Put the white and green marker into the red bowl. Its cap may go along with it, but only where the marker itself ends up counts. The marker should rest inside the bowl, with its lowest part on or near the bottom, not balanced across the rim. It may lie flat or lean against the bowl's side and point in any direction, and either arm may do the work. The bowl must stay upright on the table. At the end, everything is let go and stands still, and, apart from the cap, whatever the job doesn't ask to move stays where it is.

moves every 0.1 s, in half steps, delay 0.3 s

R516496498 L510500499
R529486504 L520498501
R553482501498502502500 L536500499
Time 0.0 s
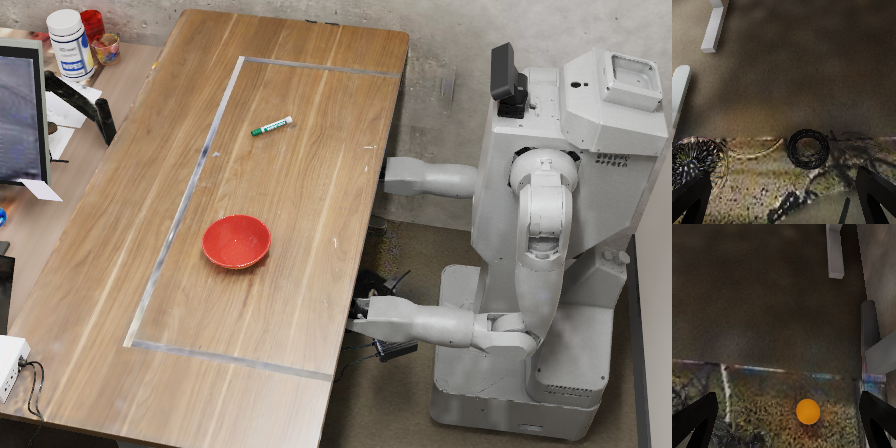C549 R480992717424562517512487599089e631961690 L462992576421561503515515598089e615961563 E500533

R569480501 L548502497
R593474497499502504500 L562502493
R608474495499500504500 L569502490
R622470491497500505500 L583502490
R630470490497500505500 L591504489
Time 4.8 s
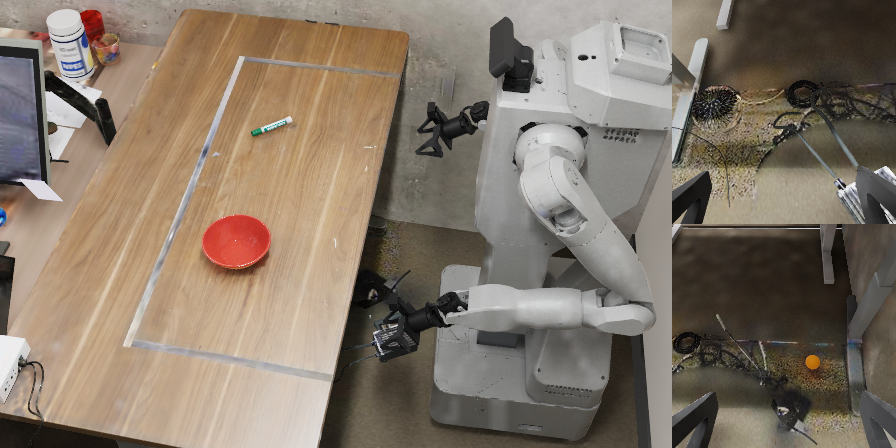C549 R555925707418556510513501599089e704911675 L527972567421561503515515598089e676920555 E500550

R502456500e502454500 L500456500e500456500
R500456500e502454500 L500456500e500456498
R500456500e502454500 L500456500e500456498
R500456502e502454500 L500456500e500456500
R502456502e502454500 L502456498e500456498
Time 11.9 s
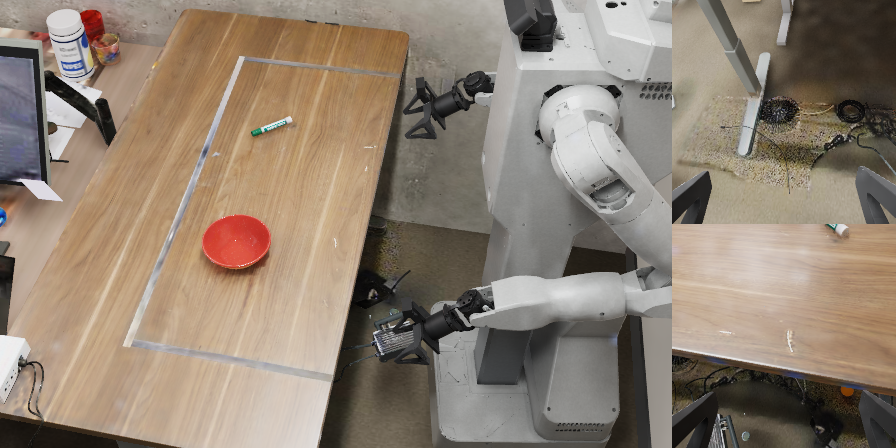C549 R540870663417556500500501600089e692856651 L530917520421561492502515599089e680865529 E500550

hold
hold
R482498506500498500500
R466498510500494498500
R436494520500490498500
R418496526502488496500
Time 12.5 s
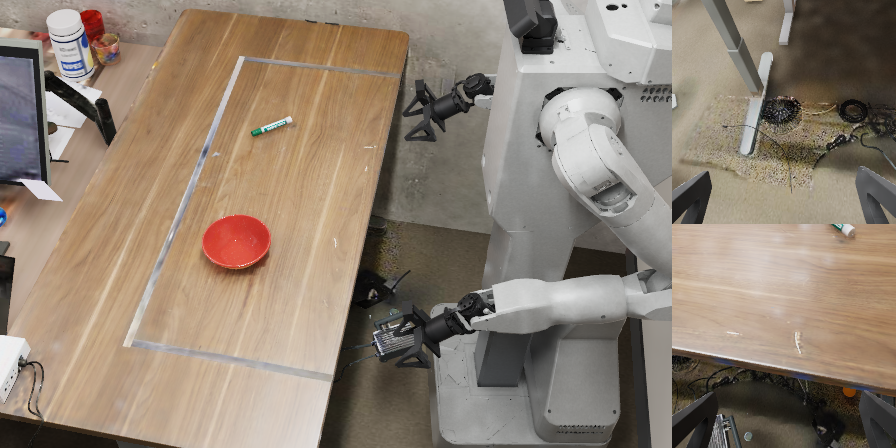C549 R540870662417556499500501600089e690858650 L530917519421561492502515599089e680865527 E500550

R392496537504484496500
R370494541504478494500e345552655
R352496551504476492500e327512727
R332496561506472490500e305480759
R310498571506468486500e281452773
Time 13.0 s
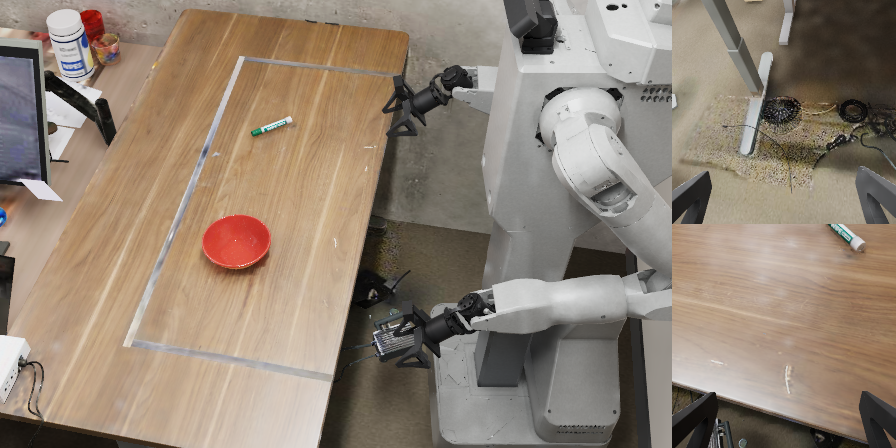C549 R525870666419558492492501600089e674868663 L530917519421561492502515599089e680865527 E500550

R282498583508466484500e251428777
R262492591508464484500e229404773
R245488607510462482500e211376768
R245484615510464482500e215358754
R249478621512466484500e221342734
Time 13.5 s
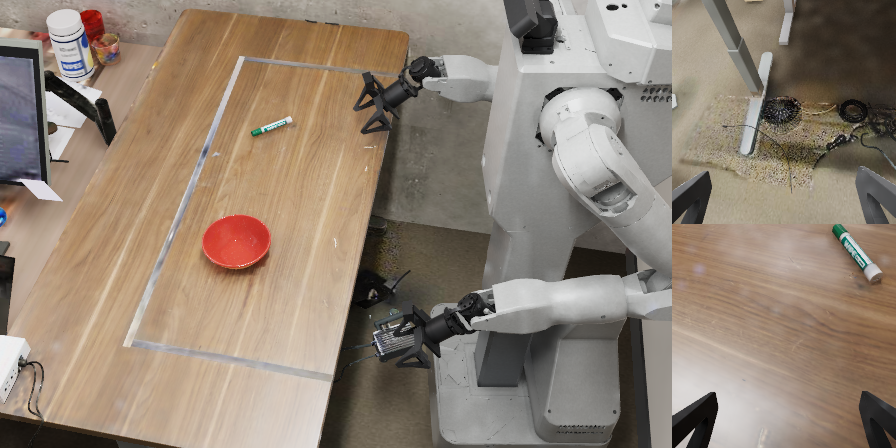C549 R506873670423561481478503597089e651869690 L530917519421561492502515599089e680865527 E500550

R269472623512470486500e245336709
R289468625512476486500e271334683
R325464621512484490500e313350651
R359464613512490492500e353370621
R391462603510494494500e390392593
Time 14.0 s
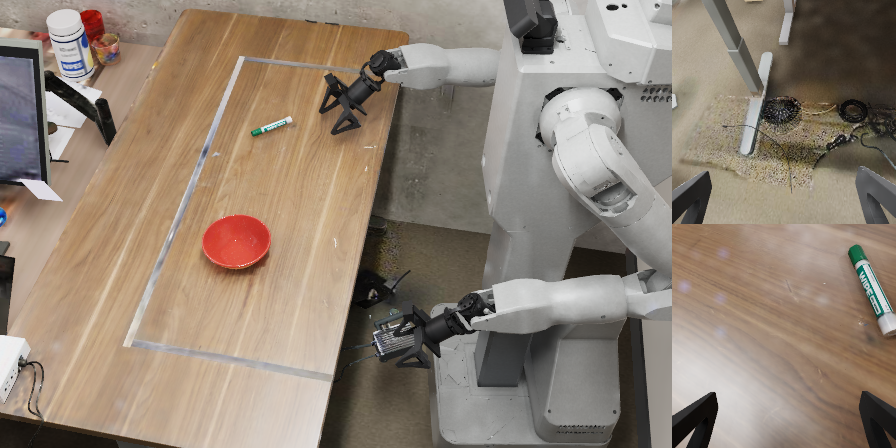C549 R486876672430565471464504593089e628863710 L530917519421561492502515599089e680865527 E500550

R420464584508498496500e424418566
R450468560506500500500e456446540
R478476530
hold
R508510490
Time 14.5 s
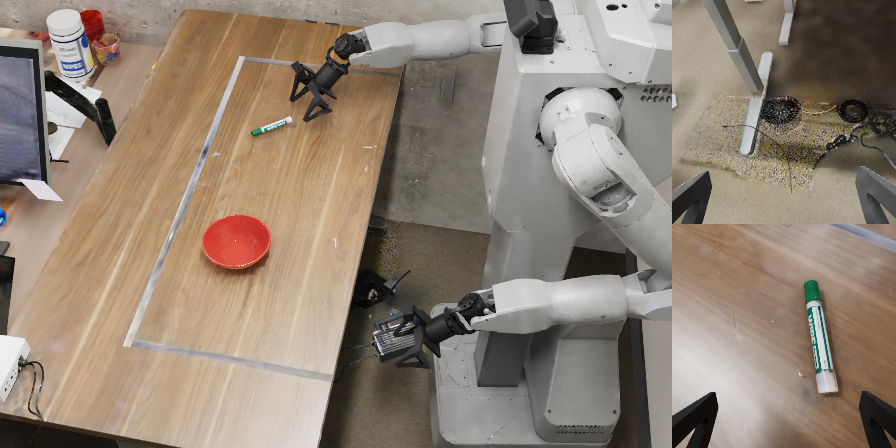C549 R467874685435570469459502591089e609849726 L530917519421561492502515599089e680865527 E500550

R504504494
hold
R500496500
R500496500
R490506498
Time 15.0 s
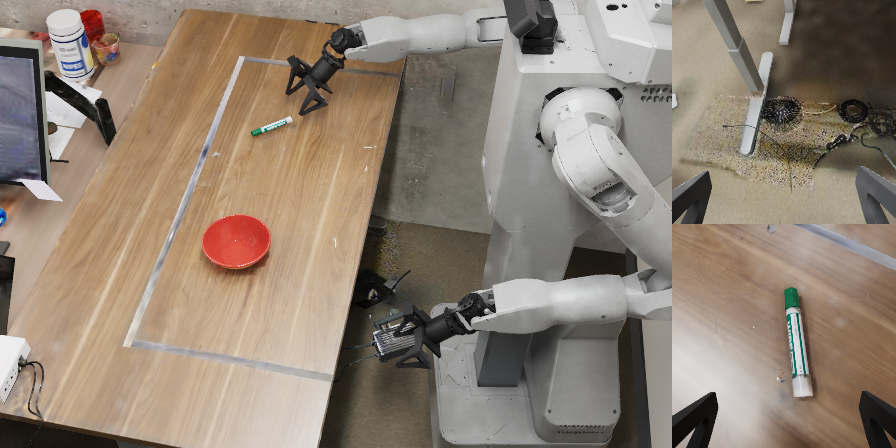C549 R466873687435570470459501591089e606846728 L530917519421561492502515599089e680865527 E500550

R478514498500496500500
R466522494500492500491e462476510
R454526504502492500491e454472512
R448524508504492500491
R442518508502494502500
R448516500502498504492
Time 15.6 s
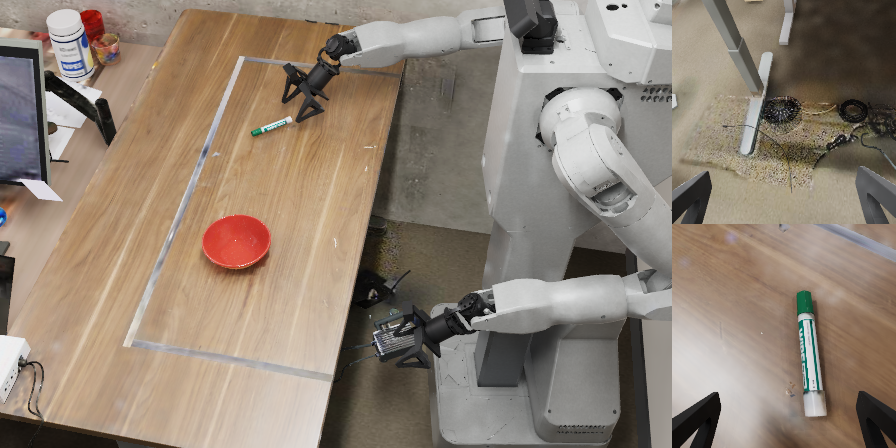C549 R463880682439571465453503588080e601846727 L530917519421561492502515599089e680865527 E500550

R458522490500500502495e462504484
R474526486498500500492e474500490
R480518492500500500495
R484506502500502502492
R486502504
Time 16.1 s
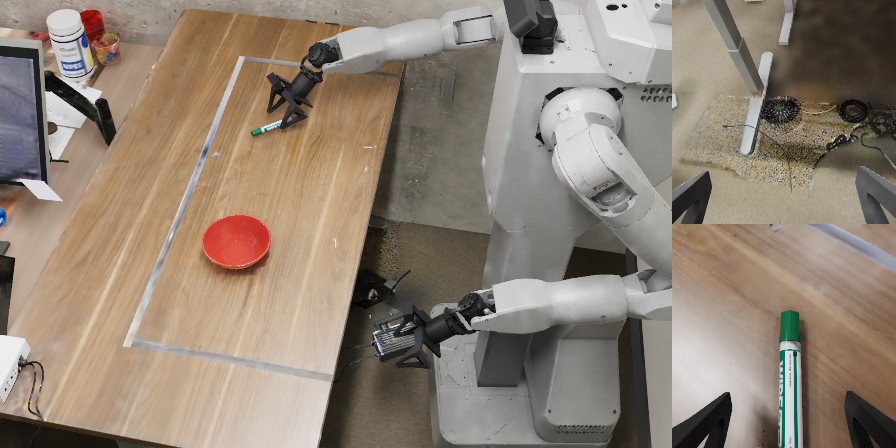C549 R453885682439571464450501586070e592845726 L530917519421561492502515599089e680865527 E500550

R492504504500502502493
R494506504
R496506502502500500460e494488506
R496506502502500500460e494486508
R496498504502502500460
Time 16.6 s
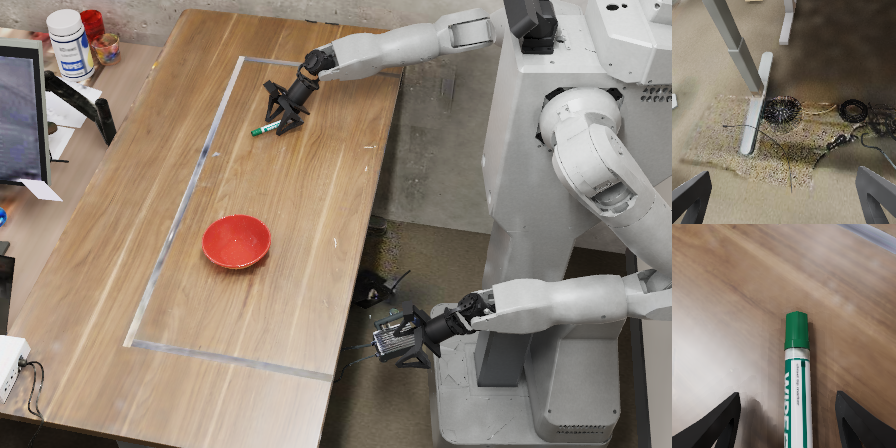C549 R451888681439570463450502587058e590846724 L530917519421561492502515599089e680865527 E500550

R496496510500502502478
R498500508500502500484
R500502508502502500484
R500500506502500500484
R500500504
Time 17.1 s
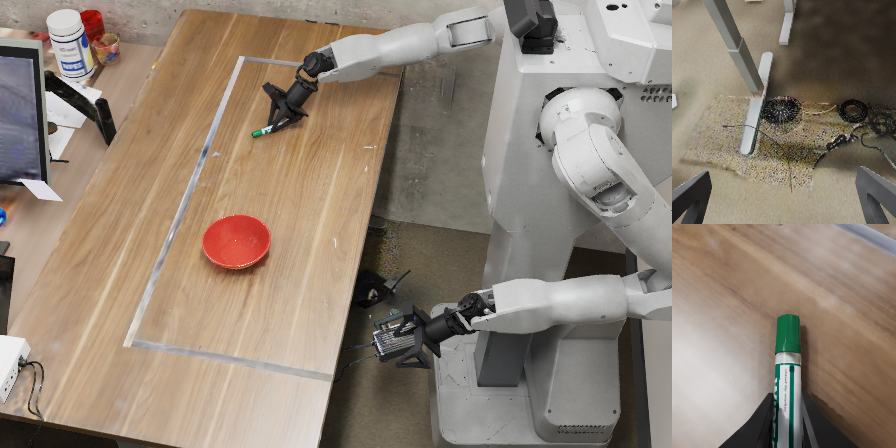C549 R450889680439570463450501586017e589845724 L530917519421561492502515599089e680865527 E500550

R500498506
hold
hold
hold
R500482498500496500490
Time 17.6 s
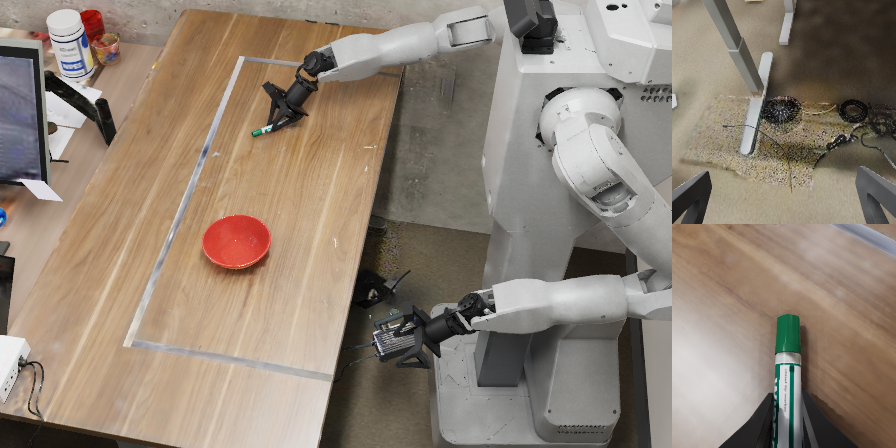C549 R450889681438570464450501587017e589844725 L530917519421561492502515599089e680865527 E500550

R500466500500492498490
R496438496502486500490
R494416492504480500490
R490402478506474502490
R486396464508470502490
R482410434508466500490
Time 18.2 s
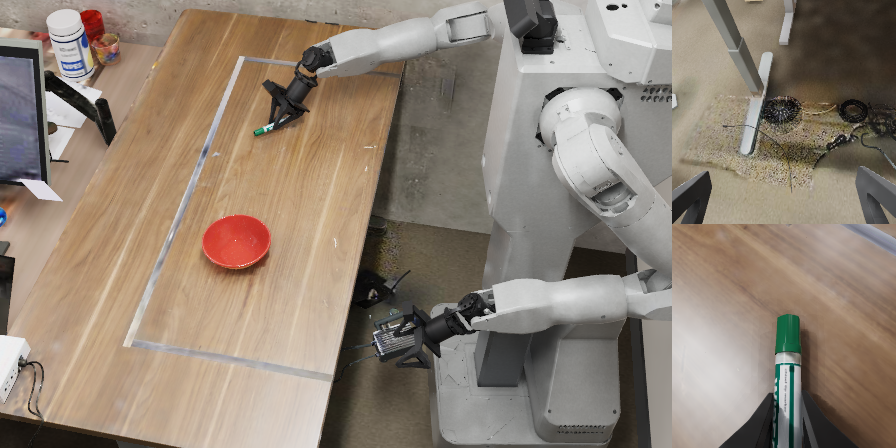C549 R451884680444572459442502582017e586840727 L530917519421561492502515599089e680865527 E500550

R480422408506462500490e426462488
R477446374506460498490e414478468
R473460352506458498490e402488450
R469468334506456500490e394496435
R467472324506456500490e388498423
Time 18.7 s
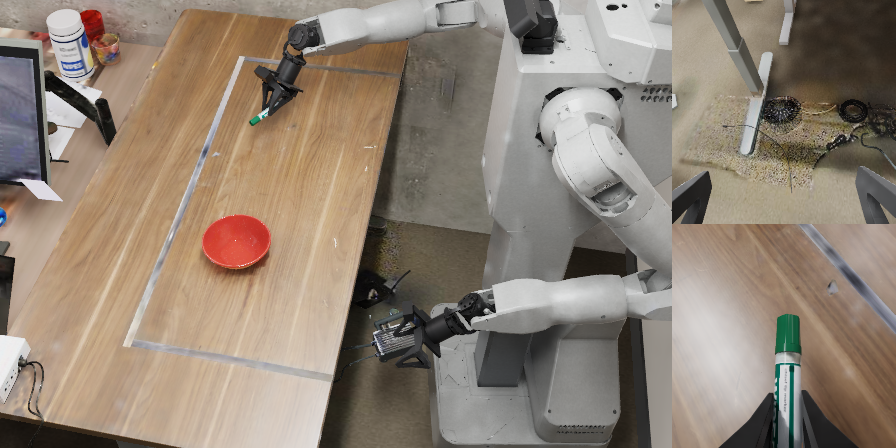C549 R449867669455575451425499566017e576831728 L530917519421561492502515599089e680865527 E500550

R469474322506456500490e388496415
R469474324504458500490e390492407
R469474334504460500490e396488405
R471476346504464500490
R473480354504466500490
